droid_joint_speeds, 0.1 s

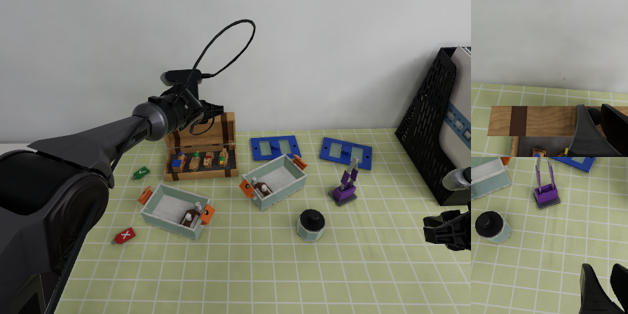R joints 4 50 -32 1 41 -1, 225 -279 164, 57 5 -82, 9 -100 0, 21. L joints -22 120 -94 40 29 -54, 551 157 145, 75 5 -66, 6 -100 0, 15. Camera 13 42 567, 67 2 -74, 0 -100 -3

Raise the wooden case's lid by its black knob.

[0.00, 0.00, 0.00, 0.00, 0.00, 0.00, 0.79, 0.00, 0.08, -0.07, 0.15, -0.01, -0.18, 1.00]
